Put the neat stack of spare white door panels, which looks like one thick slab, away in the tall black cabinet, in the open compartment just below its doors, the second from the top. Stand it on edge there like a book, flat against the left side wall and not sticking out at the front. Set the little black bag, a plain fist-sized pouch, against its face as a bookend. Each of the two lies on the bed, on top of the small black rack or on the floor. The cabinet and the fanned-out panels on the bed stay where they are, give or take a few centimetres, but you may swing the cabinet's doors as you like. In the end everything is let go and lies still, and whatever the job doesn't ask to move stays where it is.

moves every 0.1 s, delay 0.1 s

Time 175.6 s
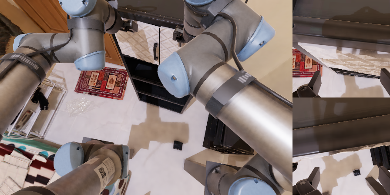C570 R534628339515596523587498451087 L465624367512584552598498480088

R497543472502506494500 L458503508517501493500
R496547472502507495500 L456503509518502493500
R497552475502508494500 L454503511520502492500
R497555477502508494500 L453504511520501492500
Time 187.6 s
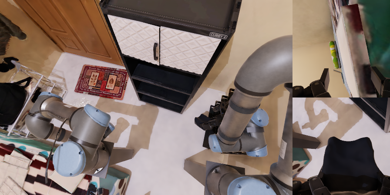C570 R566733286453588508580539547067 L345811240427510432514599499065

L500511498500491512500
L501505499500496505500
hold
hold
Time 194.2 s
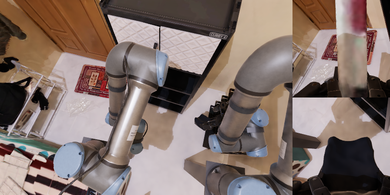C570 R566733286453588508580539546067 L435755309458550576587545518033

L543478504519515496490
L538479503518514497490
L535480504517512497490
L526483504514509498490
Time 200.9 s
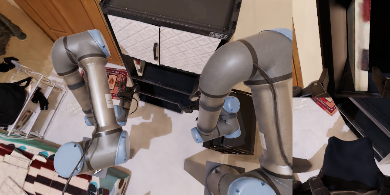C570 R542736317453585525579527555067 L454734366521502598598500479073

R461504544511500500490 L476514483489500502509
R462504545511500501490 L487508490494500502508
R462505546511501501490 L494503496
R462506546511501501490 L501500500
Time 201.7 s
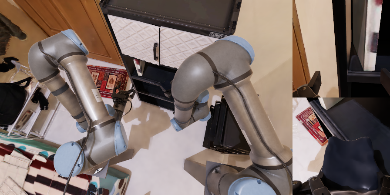C570 R514740350453574548579512560067 L446738361521514597598500478088

R464508546510500501490
R464509546510500501490
R464511546509499501490
R468512543508499501490
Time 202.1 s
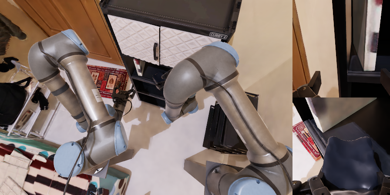C570 R502743367452567557579505561067 L447738361521514597598500479088

R472511541507499501490
R480509533506499501490
R485508527505499501490
R494505514
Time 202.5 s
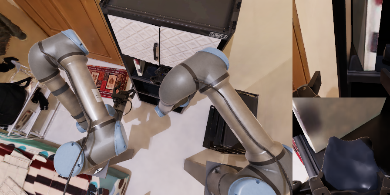C570 R492747382451561562578500562067 L447738361521514597598500479088

R498502506
hold
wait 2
R494501505500497500490
R489503511500494500490
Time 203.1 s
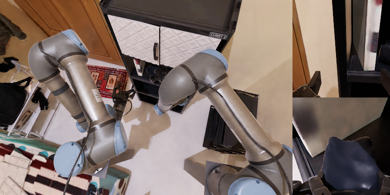C570 R491748384450560562578500563067 L447738361521514597598500479088

R484505514500493500490
R485506513500493500490
R484504510500494500490
R484502509500495500490
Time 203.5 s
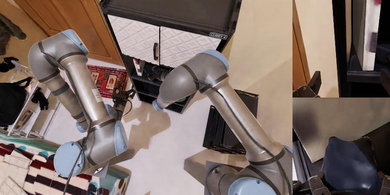C570 R486749389445560558572500569067 L447738361521514597598500479088

R484501507500497500490
R484501506500497500490
R487501505
R489501504500497500490
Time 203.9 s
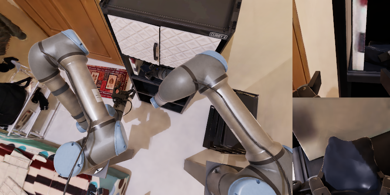C570 R481750391443560555569500572067 L447738361521514597598500479088

R491501503
R492501503
R496501502
R497501501
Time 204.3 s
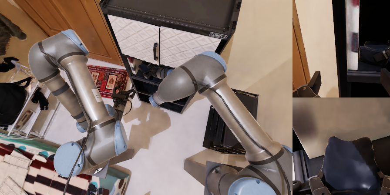C570 R478750393441560554568500574067 L447738361521514597598500479088

hold
hold
hold
hold
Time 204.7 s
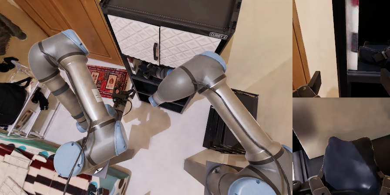C570 R478750393442560554568500573067 L447738361521514597598500479088

hold
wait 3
R499500500499499500490
R497501501498499499490
R497500501
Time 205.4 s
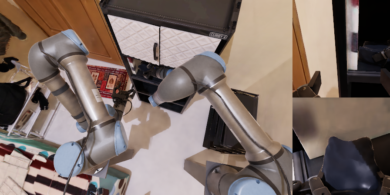C570 R477750393441561554568500574067 L447738361521514597598500479088

R498499501
R498497500
R498497500
R498497500
R498497500
R498497500
R498497500
R498497500
R498497500
R498497500
R498497500
R498497500
R498497501501500500520
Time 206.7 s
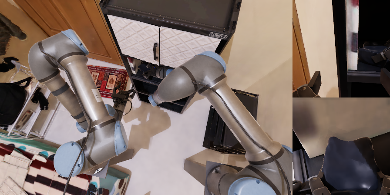C570 R477751393442562553567501574067 L447738361521514597598500479088

R498497501501500500520
R499497500501500500520
R499497500500500500515
R501498501
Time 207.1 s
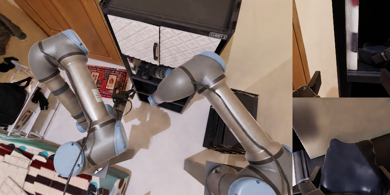C570 R477751393442562553567500574086 L447738361521514597598500479088

R501498501
R501498501
R501498501
R501498501
R501498501
hold
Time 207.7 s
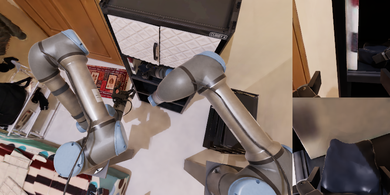C570 R477750393442562553567500574087 L447738361521514597598500479088

hold
R509496492
R519493483
R527489473
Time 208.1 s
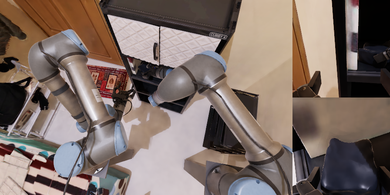C570 R478750391442562553567500574087 L447738361521514597598500479088

R529488470
R529486462501502500500
R530485456501503500500
R529485450500504500500
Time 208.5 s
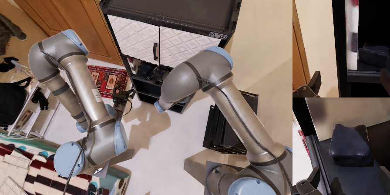C570 R489745379443562554568500573087 L447738361521514597598500479088

R528485448500504500500
R527485446500505500500
R528486446500505500500
R527486449500505501500
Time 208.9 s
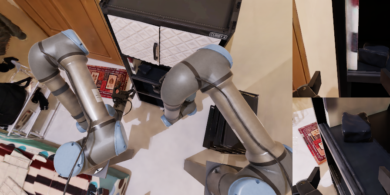C570 R499740360446562557572500569087 L447738361521514597598500479088

R525487452500505501500
R521489459500504500500
R519493464500503499500
R511497480
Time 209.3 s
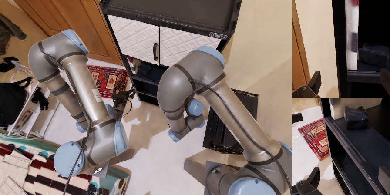C570 R507735343449561560576500565087 L447738361521514597598500479088

R504500491
hold
hold
hold
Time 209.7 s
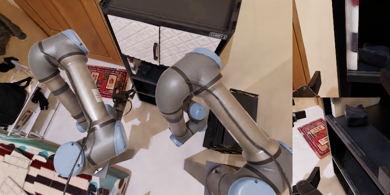C570 R509734339449561561577500564087 L447738361521514597598500479088

hold
hold
hold
hold
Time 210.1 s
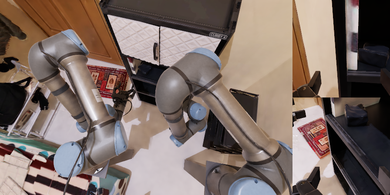C570 R509734339450562561577500564087 L447738361521514597598500479088

hold
hold
hold
hold
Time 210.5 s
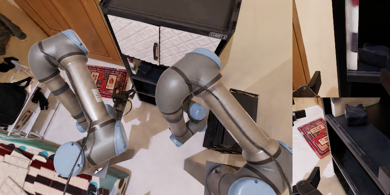C570 R509734339450562561577500564087 L447738361521514597598500479088

hold
hold
hold
hold
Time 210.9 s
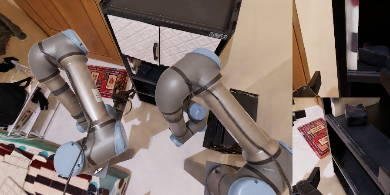C570 R509734339450562561577500564087 L447738361521514597598500479088

done
